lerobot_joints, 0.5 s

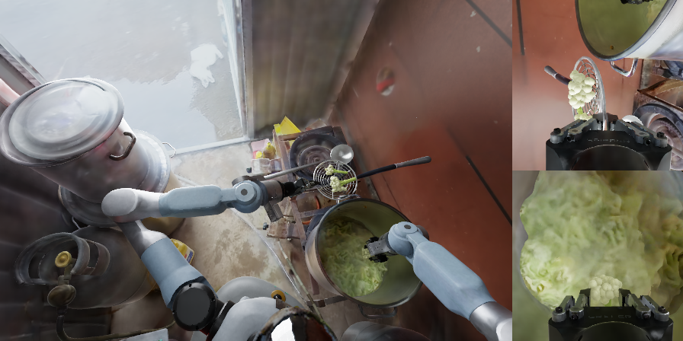R joints -116 -52 62 100 22 2 -51, 449 -237 70, 0 0 -100, 74 68 0, 38. L joints 151 19 -128 -128 3 16 31, 511 73 327, 69 -57 -44, -30 33 -90, 7. Camera 92 92 1155, 39 21 -90, 48 -88 0
{"right_j1.pos": -116.2, "right_j2.pos": -51.8, "right_j3.pos": 62.5, "right_j4.pos": 99.6, "right_j5.pos": 22.1, "right_j6.pos": 1.5, "right_j7.pos": -50.6, "right_grip.pos": 36, "left_j1.pos": 151.4, "left_j2.pos": 18.8, "left_j3.pos": -128.3, "left_j4.pos": -128.4, "left_j5.pos": 3.4, "left_j6.pos": 15.6, "left_j7.pos": 30.9, "left_grip.pos": 6}

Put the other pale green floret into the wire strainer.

{"right_j1.pos": -105.7, "right_j2.pos": -50.0, "right_j3.pos": 64.4, "right_j4.pos": 101.9, "right_j5.pos": 28.3, "right_j6.pos": 0.4, "right_j7.pos": -58.9, "right_grip.pos": 0, "left_j1.pos": 151.4, "left_j2.pos": 18.8, "left_j3.pos": -128.3, "left_j4.pos": -128.4, "left_j5.pos": 3.4, "left_j6.pos": 15.6, "left_j7.pos": 30.9, "left_grip.pos": 0}
